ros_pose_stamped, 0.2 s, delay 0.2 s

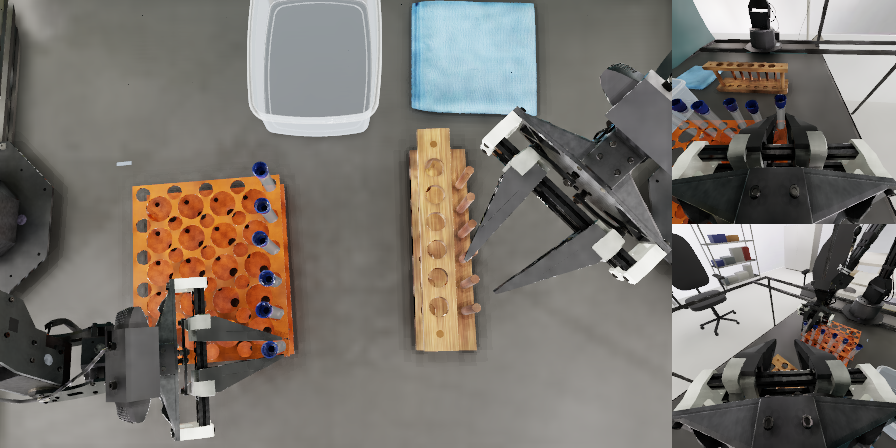R -82 -118 235, -66 71 -25, 73 68 0, 27. L -148 80 85, 8 -95 -31, -100 -8 -1, 12. Camera -137 -5 688, 19 2 -98, 0 -100 -3
right_pose: {position: {x: -0.0819, y: -0.1184, z: 0.2346}, orientation: {x: -0.315, y: -0.725, z: -0.245, w: 0.561}}
right_gripper: {position: 0.0269}
left_pose: {position: {x: -0.1483, y: 0.0799, z: 0.0845}, orientation: {x: 0.594, y: -0.551, z: 0.434, w: 0.393}}
left_gripper: {position: 0.0117}

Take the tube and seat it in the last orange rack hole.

right_pose: {position: {x: -0.0809, y: -0.1185, z: 0.2322}, orientation: {x: -0.319, y: -0.724, z: -0.242, w: 0.561}}
right_gripper: {position: 0.0282}
left_pose: {position: {x: -0.1496, y: 0.0836, z: 0.0803}, orientation: {x: 0.590, y: -0.553, z: 0.434, w: 0.398}}
left_gripper: {position: 0.0254}
